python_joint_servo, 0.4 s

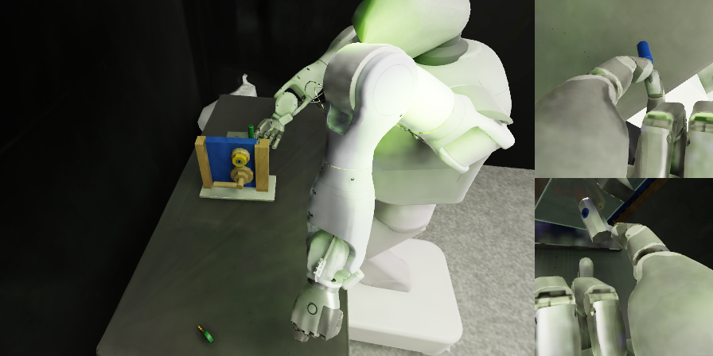R joints 54 -58 10 94 23 -17 -17, 464 -145 83, 44 90 -7, 8 4 100, 36, tips -53 -68 200, -49 -111 198, -29 -73 101, -9 -76 96, 11 -84 87. L joints 134 -13 -120 116 24 -28 -4, 282 475 91, -17 -2 -98, 23 97 -6, 0, tips -37 92 188, -40 99 188, -23 80 98, -2 81 92, 15 86 84. Camera 364 727 826, 4 -70 -72, -100 -5 0
right.servo_j([0.939, -1.011, 0.181, 1.646, 0.409, -0.300, -0.304])
right.gripper.move(0.036)
right.move_thumb(-0.053, -0.068, 0.200)
right.move_index(-0.049, -0.111, 0.198)
right.move_middle(-0.029, -0.073, 0.101)
right.move_ring(-0.009, -0.076, 0.096)
right.move_little(0.011, -0.084, 0.087)
left.servo_j([2.333, -0.228, -2.100, 2.032, 0.412, -0.489, -0.070])
left.gripper.move(0.000)
left.move_thumb(-0.037, 0.092, 0.188)
left.move_index(-0.040, 0.099, 0.188)
left.move_middle(-0.023, 0.080, 0.098)
left.move_ring(-0.002, 0.081, 0.092)
left.move_little(0.015, 0.086, 0.084)

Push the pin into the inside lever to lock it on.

right.gripper.move(0.038)
right.move_thumb(-0.052, -0.068, 0.200)
right.move_index(-0.049, -0.110, 0.198)
left.servo_j([2.416, -0.211, -2.128, 2.071, 0.359, -0.425, -0.007])
left.move_index(-0.040, 0.100, 0.188)
